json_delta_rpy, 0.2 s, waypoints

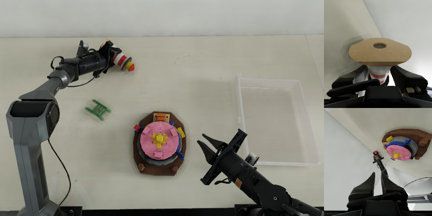R 200 -128 203, 74 55 -39, -67 57 -47, 15. L 594 169 51, 64 -54 -55, 31 -47 82, 55. Camera 9 -10 834, 42 -1 -91, -1 -100 0

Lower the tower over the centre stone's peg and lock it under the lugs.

{"right": {"position": {"x": 33.0, "y": -18.1, "z": 22.4}, "rotation": {"roll": 3.8, "pitch": 1.6, "yaw": -9.8}}, "left": {"position": {"x": -12.8, "y": -32.1, "z": 42.1}, "rotation": {"roll": -5.4, "pitch": 1.4, "yaw": -5.0}, "grip": 0.43}}
